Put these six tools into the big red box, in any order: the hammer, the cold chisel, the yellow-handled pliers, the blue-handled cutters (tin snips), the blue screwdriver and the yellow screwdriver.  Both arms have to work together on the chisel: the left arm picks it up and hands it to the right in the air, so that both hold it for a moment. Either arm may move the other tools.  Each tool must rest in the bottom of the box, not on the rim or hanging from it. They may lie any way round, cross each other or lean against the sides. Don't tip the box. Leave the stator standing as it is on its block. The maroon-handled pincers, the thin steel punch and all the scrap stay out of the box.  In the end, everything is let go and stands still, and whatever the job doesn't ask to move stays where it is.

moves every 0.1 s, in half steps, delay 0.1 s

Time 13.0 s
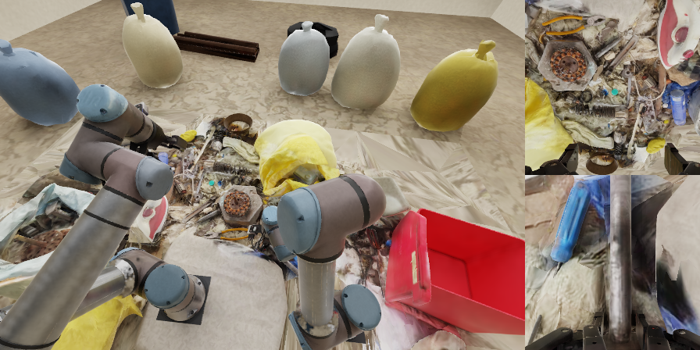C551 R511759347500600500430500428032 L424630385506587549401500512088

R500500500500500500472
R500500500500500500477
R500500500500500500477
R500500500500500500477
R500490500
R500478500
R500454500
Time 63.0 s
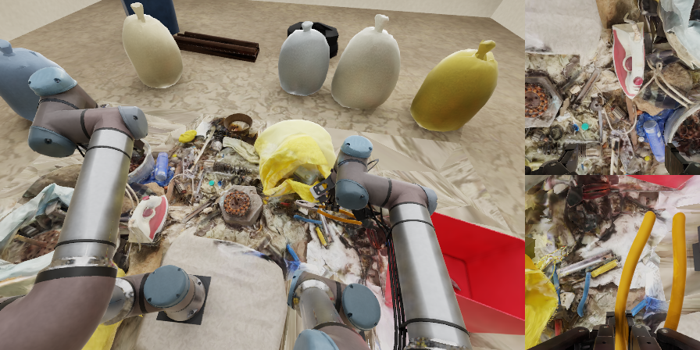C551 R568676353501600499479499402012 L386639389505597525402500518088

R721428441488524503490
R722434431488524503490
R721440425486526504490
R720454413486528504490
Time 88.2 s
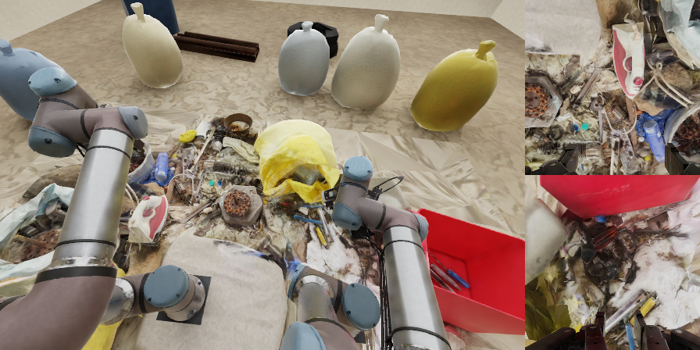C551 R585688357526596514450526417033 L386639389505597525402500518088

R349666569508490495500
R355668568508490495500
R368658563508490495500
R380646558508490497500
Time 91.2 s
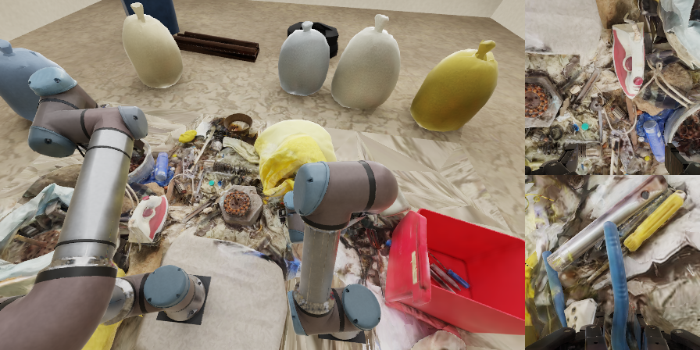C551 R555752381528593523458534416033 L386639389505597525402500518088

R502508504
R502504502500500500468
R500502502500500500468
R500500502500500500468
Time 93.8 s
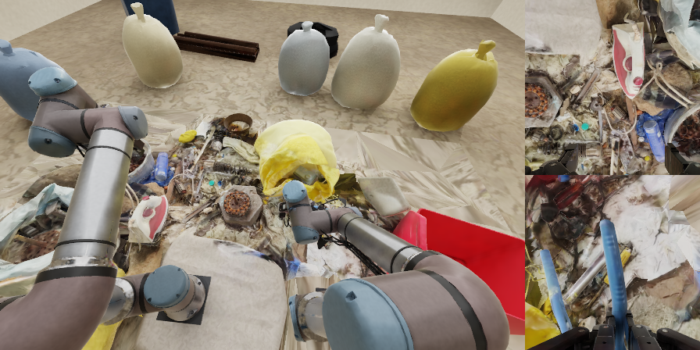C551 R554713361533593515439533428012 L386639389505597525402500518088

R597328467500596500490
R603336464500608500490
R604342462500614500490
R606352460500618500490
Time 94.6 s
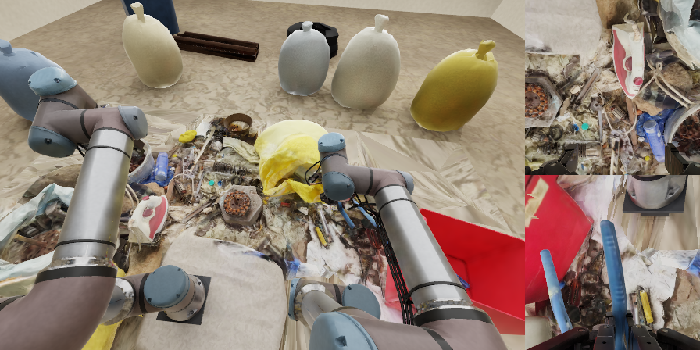C551 R579676353533593484406534500012 L386639389505597525402500518088

R631404443502620498490
R646416434504620496490
R657424426503620494490
R670440419503620492490
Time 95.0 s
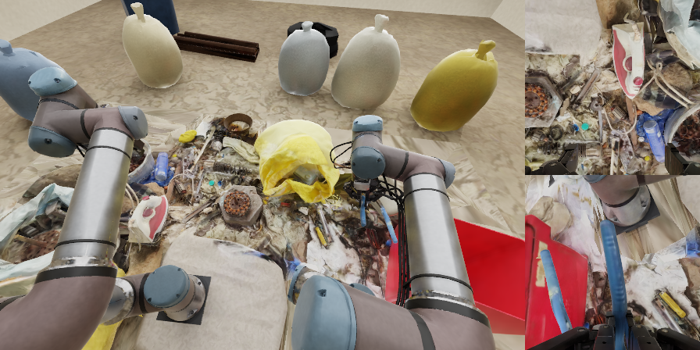C551 R594664346523593471418534546012 L386639389505597525402500518088

R679452412503620492490
R687466407505620491490
R689476405505620489490
R690484402505620489490
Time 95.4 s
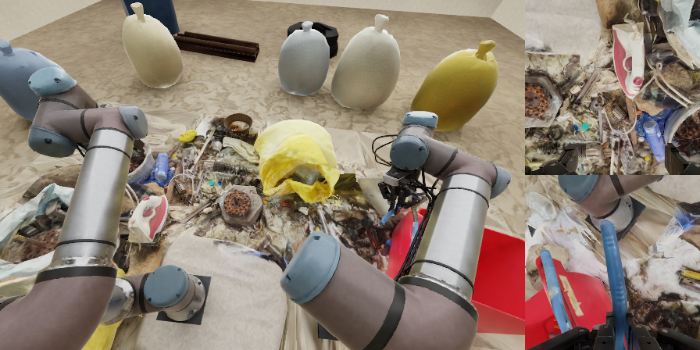C551 R616658337509593464452536580012 L386639389505597525402500518088

R690490400503620490490
R690494398503620492490
R690498396503620492490
R686504395505618491490
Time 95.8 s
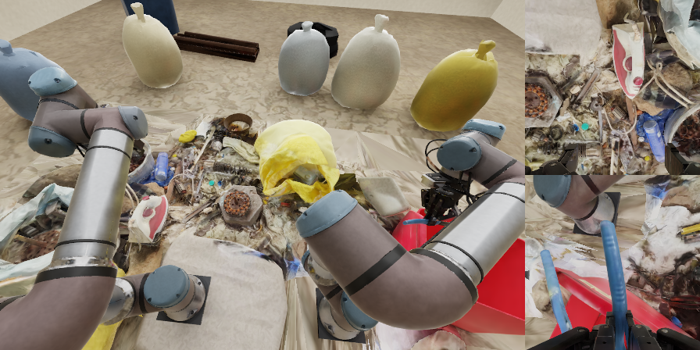C551 R639657325495593465498535594012 L386639389505597525402500518088

R682508395505616491490
R666510403503606492490
R653512409503598492490
R630512423501584494490
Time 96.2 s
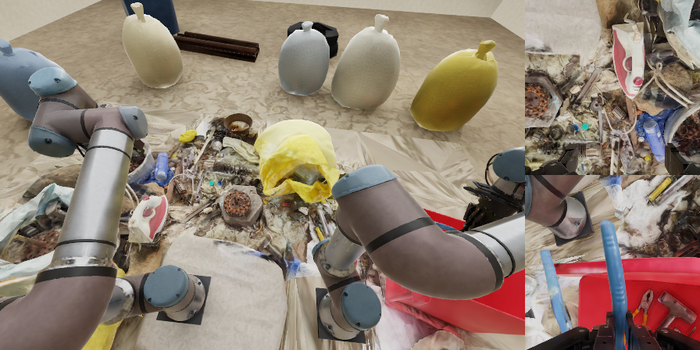C551 R660658313482594472543533584012 L386639389505597525402500518088

R611510433501572494490
R583508451502554496490
R562506463502540496490
R540504475502526498490
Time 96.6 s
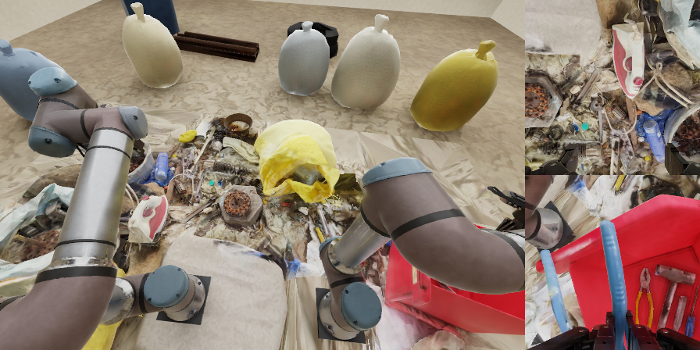C551 R674659305477595479568531567012 L386639389505597525402500518088

R525502485502514498490
R513500492500508498490
R508500497
R504498498
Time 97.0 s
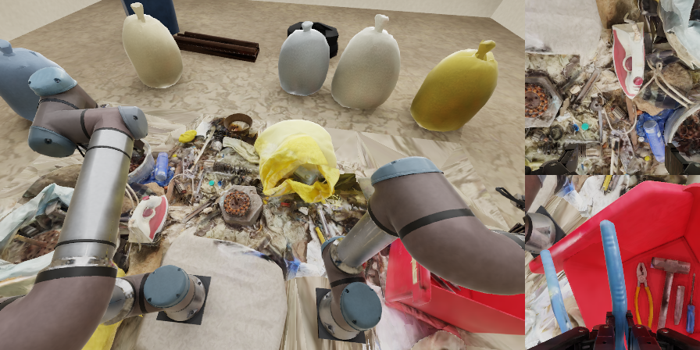C551 R678660303476595481573530561012 L386639389505597525402500518088

hold
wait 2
R504510498
R508522497
R517554492
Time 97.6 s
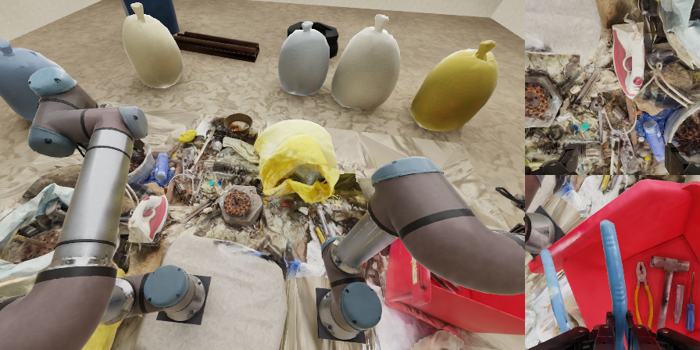C551 R678660303477595481574530561012 L386639389505597525402500518088

R525586489
R536630484
R544666481
R540696481
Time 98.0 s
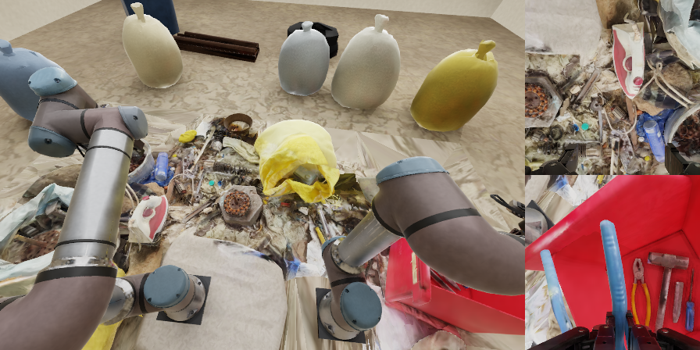C551 R681669301477595481574530561012 L386639389505597525402500518088

R534718484
R523730487500500498490
R511738493
R504738496
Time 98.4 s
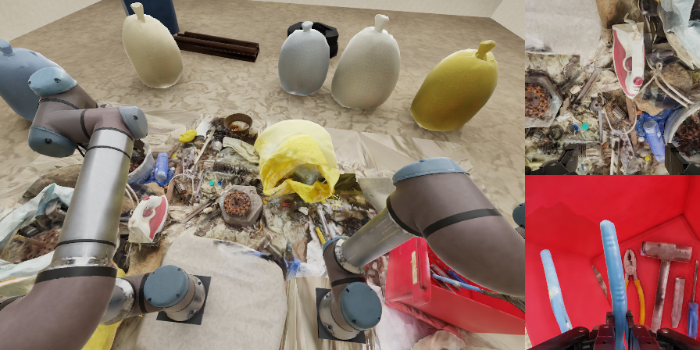C551 R686694300477595481574530560012 L386639389505597525402500518088

R498734498
R496714498
R494694499
R494662501
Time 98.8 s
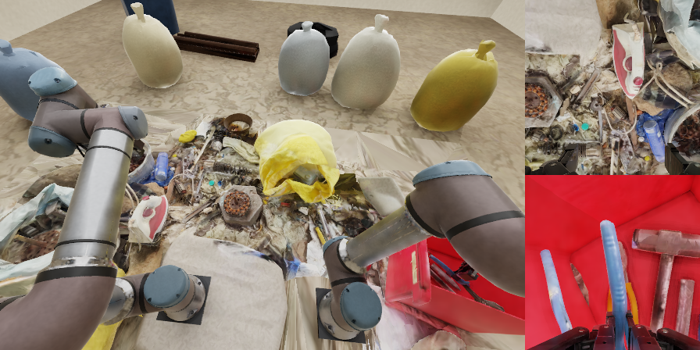C551 R687721299478596481574529560012 L386639389505597525402500518088

R494636501
R496606500
R496586500
R496564500
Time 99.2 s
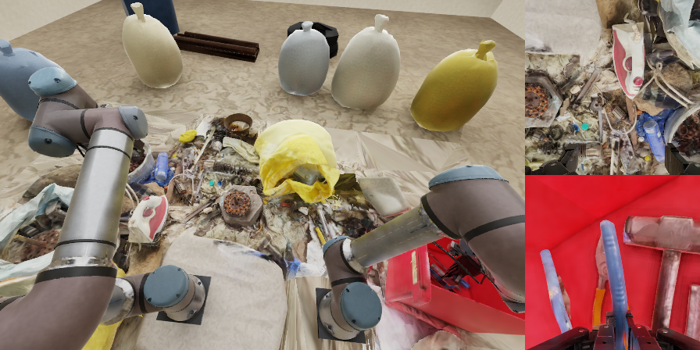C551 R687739299478596481574529560012 L386639389505597525402500518088

R496548500
R496532500500500500521
R496520500500500500521
R496510500500500500521
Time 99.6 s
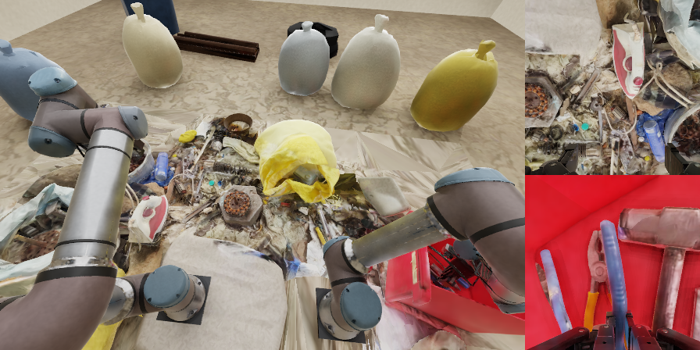C551 R687745299478596481574529560012 L386639389505597525402500518088

R496506500500500502521
R496504500500500502518
R496504500
hold
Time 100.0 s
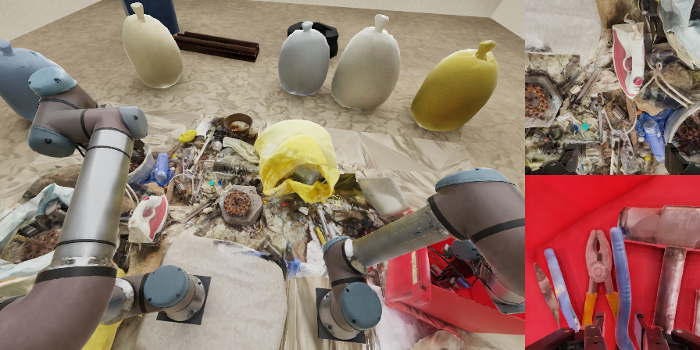C551 R687746299478596481574529560033 L386639389505597525402500518088

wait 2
R498490500
R498478500
R500446500
R502414500
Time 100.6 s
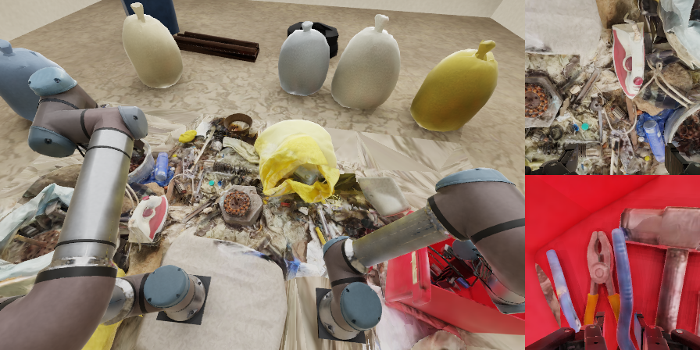C551 R686745299477595481574530560033 L386639389505597525402500518088

R502372500
R502336500
R500306500504480500500
R500286500508462499500
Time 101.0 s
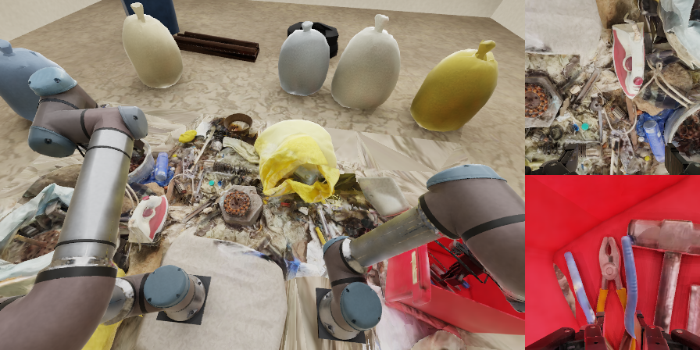C551 R687732299477595481574530561033 L386639389505597525402500518088

R500274500510442501500
R498268500512430501500
R492264505514422500500
R485264508514416500500
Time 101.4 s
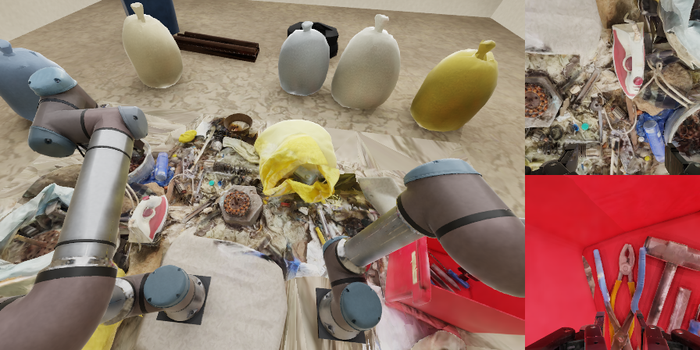C551 R687706299480596481560527575033 L386639389505597525402500518088

R460270521516408502500
R439278531516402502500
R399312553518394502500
R367344571518390502500
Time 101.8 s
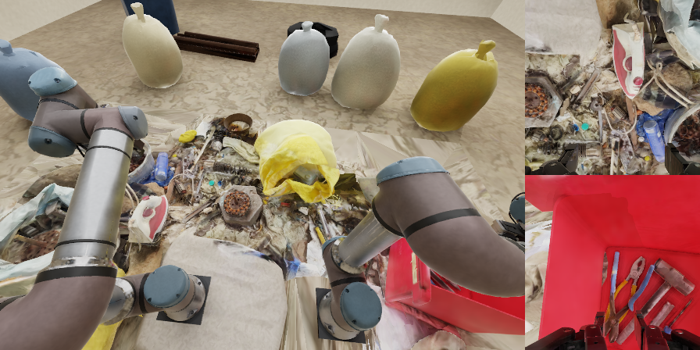C551 R684678301487597481527522594033 L386639389505597525402500518088

R337392587518392502500
R318430597516398502500
R302466604516404502500
R297486607516408502500
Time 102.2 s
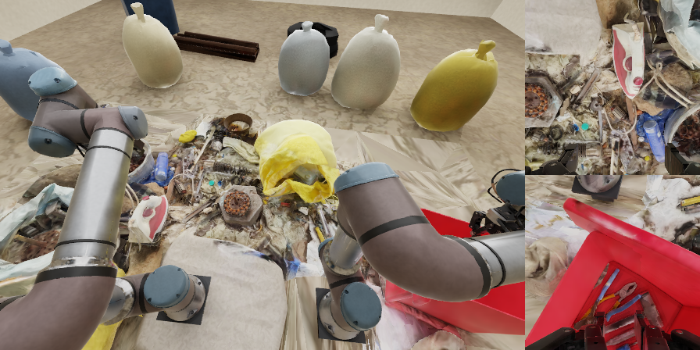C551 R666663311494599484484515598033 L386639389505597525402500518088

R295502609516410502500
R293512611514412502500
R293522611514412502500
R293528611514410502500
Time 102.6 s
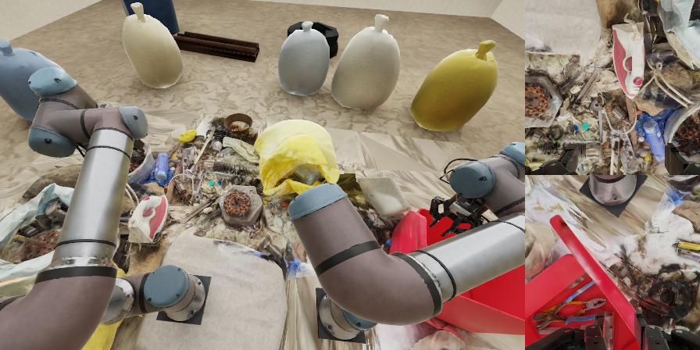C551 R642662324498599489448508585033 L386639389505597525402500518088

R299548609516402502500
R303566606518396502500
R316596599516396502500
R327620594516400502500
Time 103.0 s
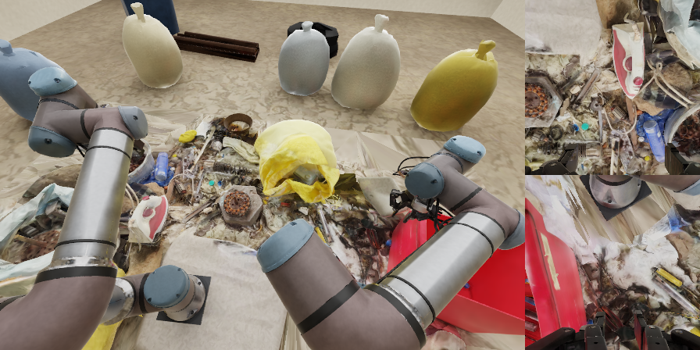C551 R618667338500600495419503559033 L386639389505597525402500518088

R346648583512410501500
R360666576510418501500
R377684568508426501500
R388696561508430501500
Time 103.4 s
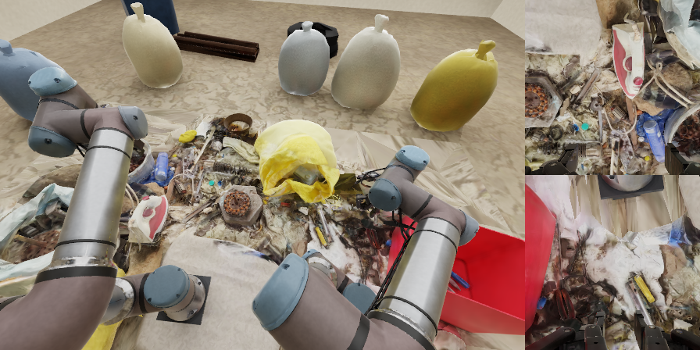C551 R599684349500600501403500523033 L386639389505597525402500518088

R401704553508436501500
R413706546506440499500
R424694539506444499500
R433680532506448499500
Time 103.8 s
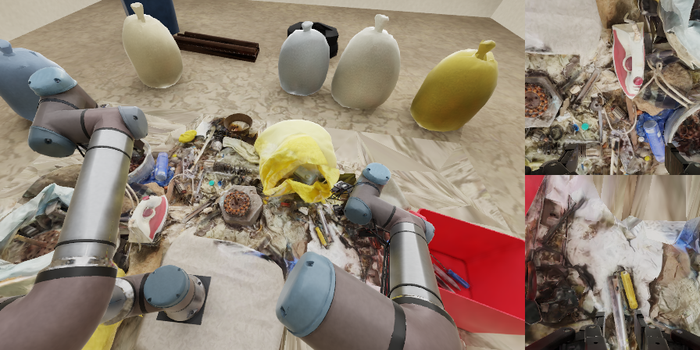C551 R587708357499600504400499496033 L386639389505597525402500518088

R444654524504456500500
R454632519504462500500
R465598514504470500500
R475574511502478500500
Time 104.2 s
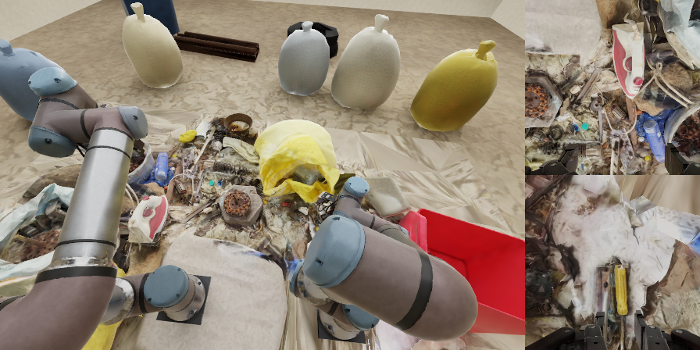C551 R580727360498600506403500477033 L386639389505597525402500518088

R483546506502486500500
R488528503500492500500
R494514501
R496508500
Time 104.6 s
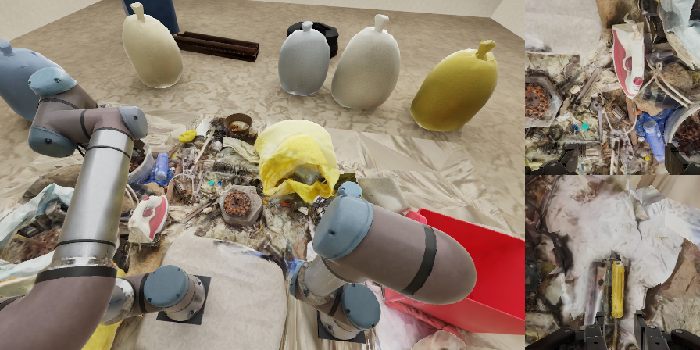C551 R578734361498600507405500470033 L386639389505597525402500518088

R498504498
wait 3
R498510498
R498520500
R496548502500502500500
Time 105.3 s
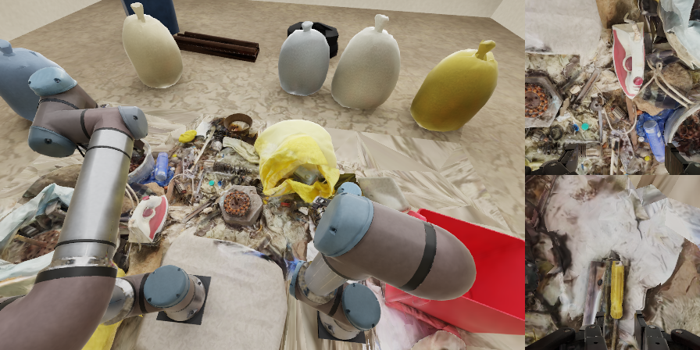C551 R578735361498600506405500469033 L386639389505597525402500518088

R494572503
R494592505
R494604505500504500500
R496598504
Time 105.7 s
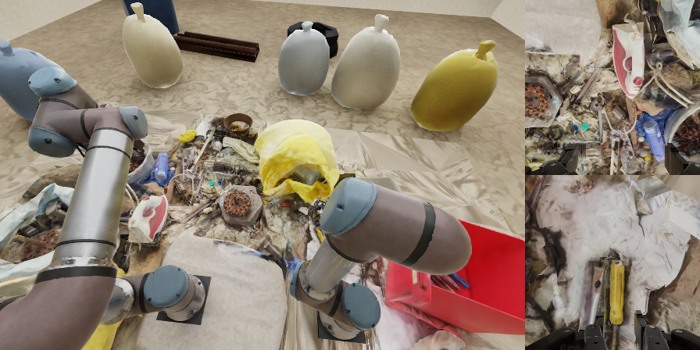C551 R577742362498600506405500470033 L386639389505597525402500518088

R496588504
R496574502
R498562502
R498550502
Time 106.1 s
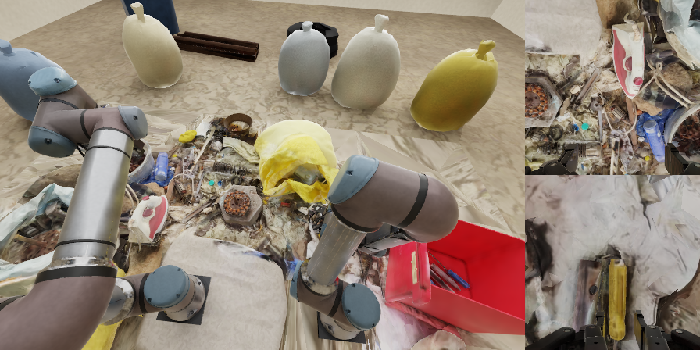C551 R577753363498600506404500471033 L386639389505597525402500518088

R498540502
R498530502
R500522502
R500514502
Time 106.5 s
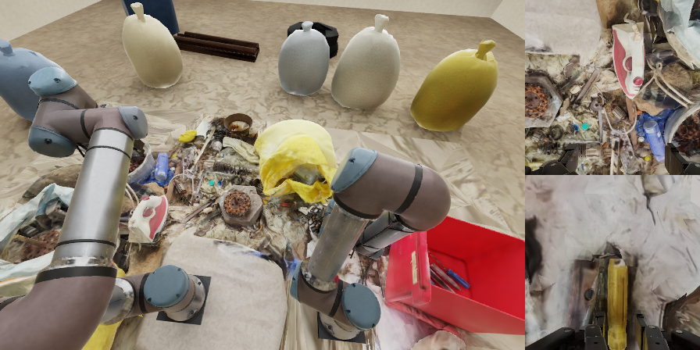C551 R577759363498600506404500471033 L386639389505597525402500518088

R500508502
R500504502502500500467
R500502502502500500467
R500500502502500500467
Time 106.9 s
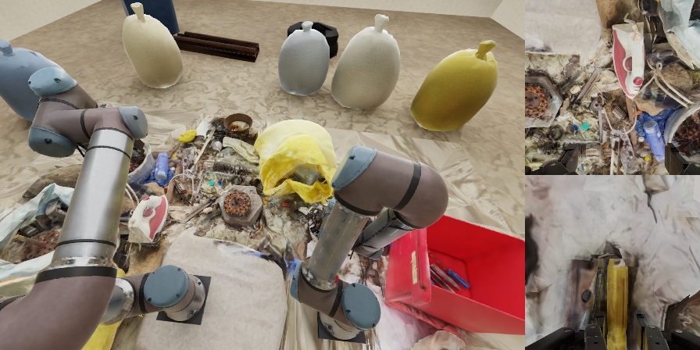C551 R577760363498600506404500471033 L386639389505597525402500518088

hold
R500500498500500500475
R500500500500500500479
R500500498500500500479
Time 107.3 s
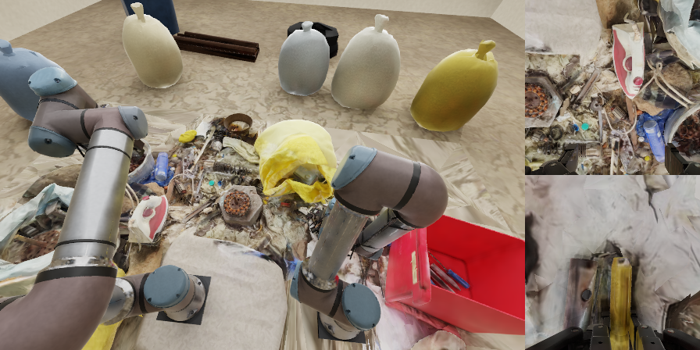C551 R577760363498600507404500471022 L386639389505597525402500518088

R500500500500500500479
R502490496
R503478492
R503454490
R505432487
R506394483
R508362479
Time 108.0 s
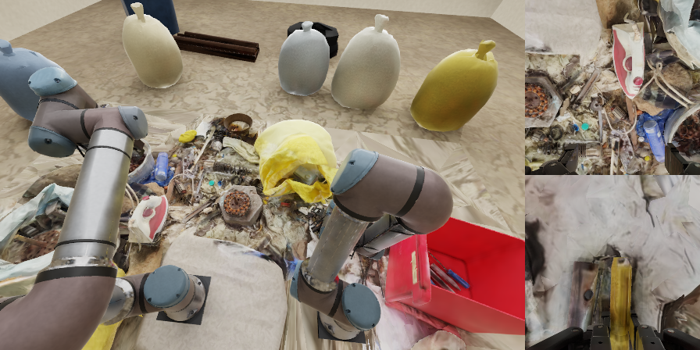C551 R577756362498600507404500471022 L386639389505597525402500518088

R513326474
R517298470
R527280469
R532270464498498500490
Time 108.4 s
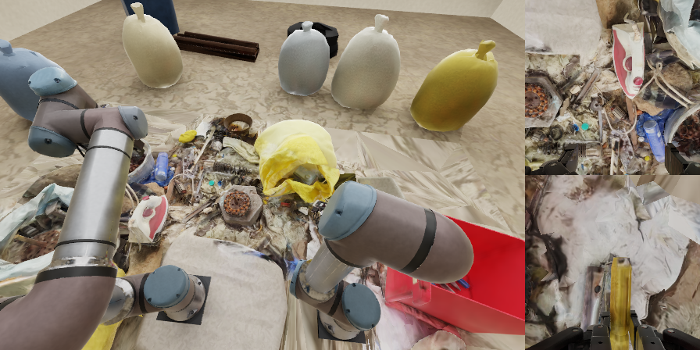C551 R579733359498600507404500471022 L386639389505597525402500518088

R540266463
R546264461
R556266460498496500490
R566268458
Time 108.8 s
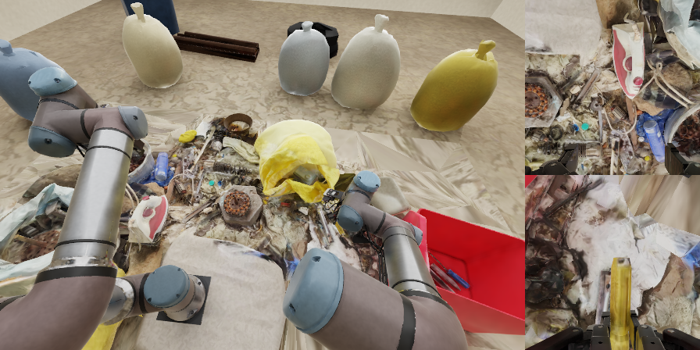C551 R584709356498600506404500470022 L386639389505597525402500518088

R584278455498494500490
R601286451496494500490
R628312442496494500490
R652332435496496502490
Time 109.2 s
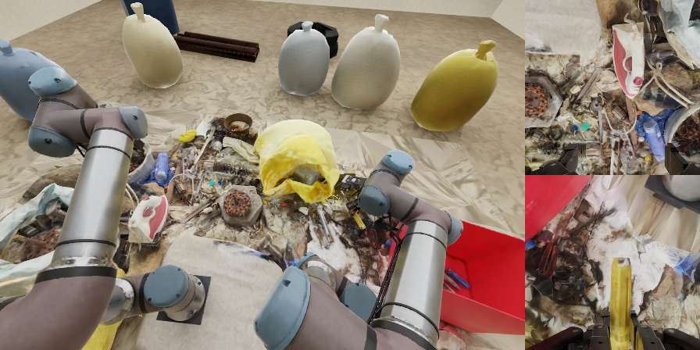C551 R594683351497600505405499468022 L386639389505597525402500518088

R677372430496496502490
R695402424
R709436423496496500490
R716460420498496500490
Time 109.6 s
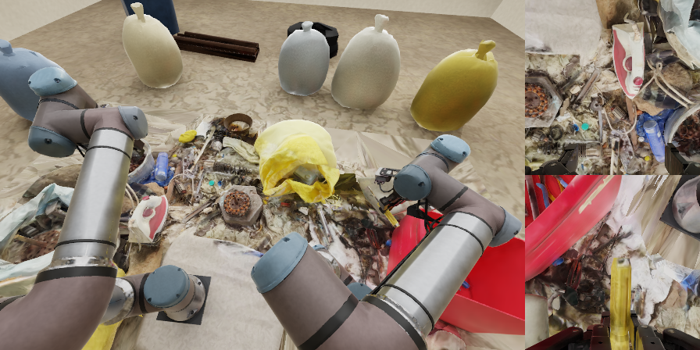C551 R614666344497600503406498467022 L386639389505597525402500518088

R722476419498494500490
R726488419498494500490
R728496418
R728500418496496500490
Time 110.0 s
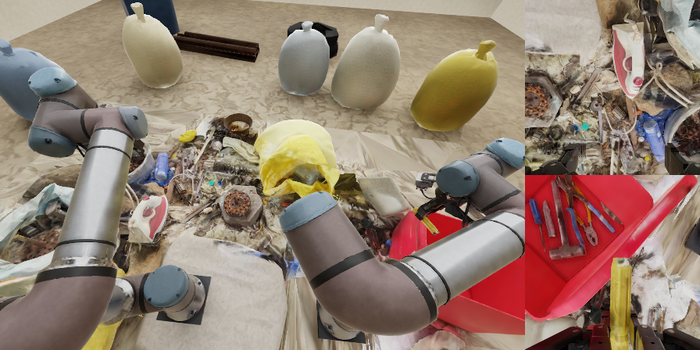C551 R641662335496600502406497465022 L386639389505597525402500518088

R727506421
R723510421496496500490
R707512427
R692512432498496500490
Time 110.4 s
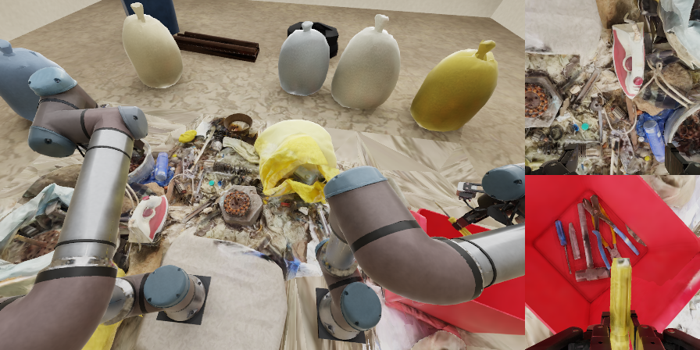C551 R668663326496600501407496463022 L386639389505597525402500518088

R665510444
R640510452498496500490
R606506462
R579504471
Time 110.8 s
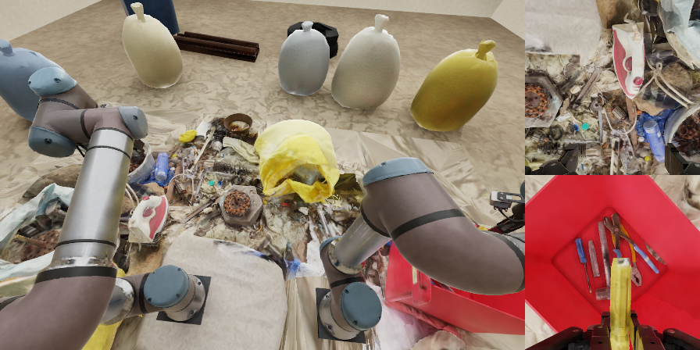C551 R689665319496600500408496462022 L386639389505597525402500518088

R550502480
R529500489
R515498494
R508498497
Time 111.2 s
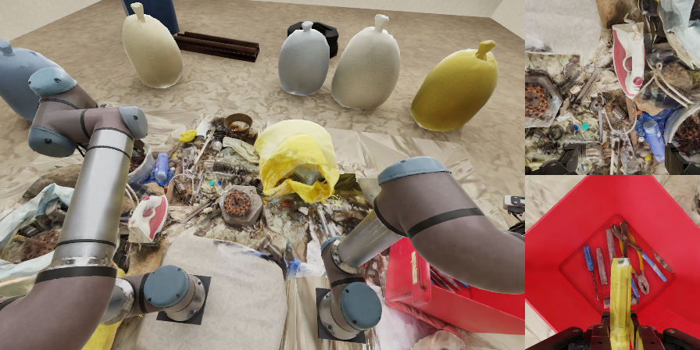C551 R696665316496600499408496461022 L386639389505597525402500518088

R504498498
R502496498
hold
R500496498
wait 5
R504508498
R509518495
R523548489500498502490
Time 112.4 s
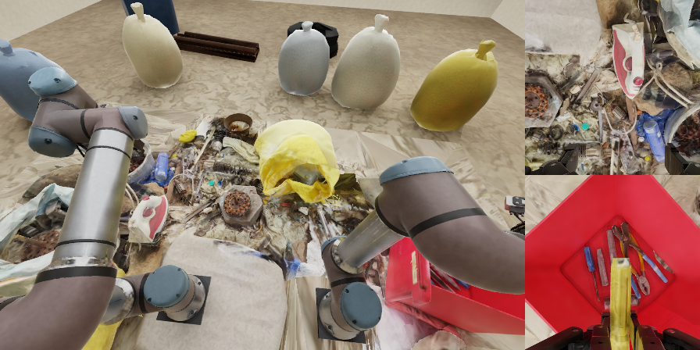C551 R697665316496600499408496461022 L386639389505597525402500518088

R535578486
R550620478498496504490
R563652473498494504490
R563684473499492506490
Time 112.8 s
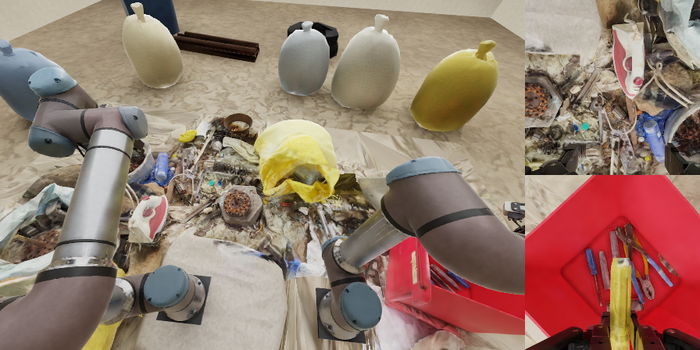C551 R701673314495600499408495460022 L386639389505597525402500518088

R558706476499492506490
R540722481499492506490
R525732487499492506490
R511732493498494504490
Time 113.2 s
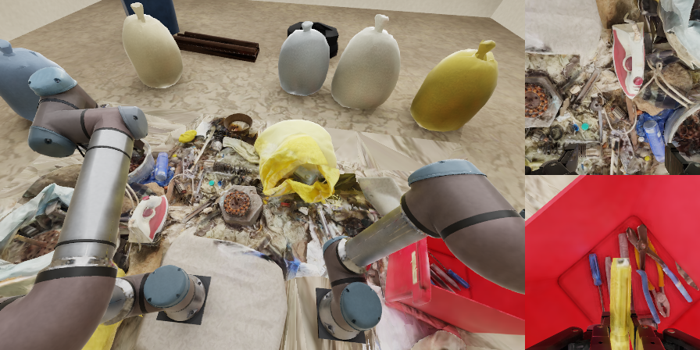C551 R709700311493600498410493457022 L386639389505597525402500518088

R504728496498496504490
R500708498
R496688500
R496656500
